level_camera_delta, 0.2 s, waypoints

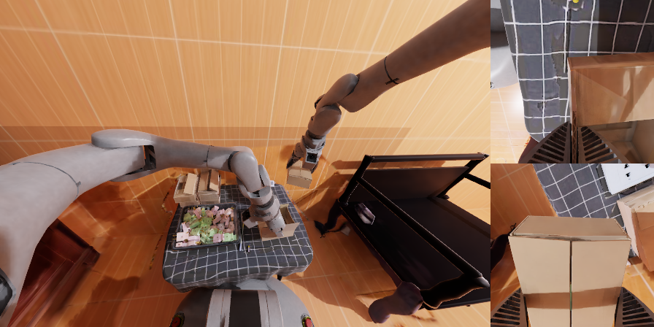R 285 395 570, 11 91 40, -96 0 28, 106. L 169 560 331, 41 91 8, -15 -2 99, 5. Base. Camera 649, 2 55 83, 100 -4 0

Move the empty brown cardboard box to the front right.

R500500500500500500460 L516537480500504500497 B500500500
